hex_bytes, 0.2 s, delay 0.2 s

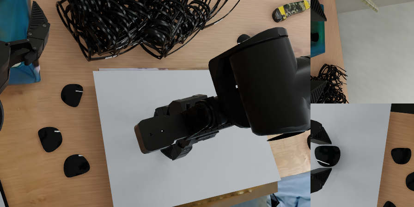R 258 686 157, 0 100 0, -34 0 94, 50. L -77 518 324, 3 30 95, 100 0 -4, 108. Camera 759, 31 90 30, 94 -33 0

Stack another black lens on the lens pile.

7B383779B7F17FB8486C8800800800800800800000
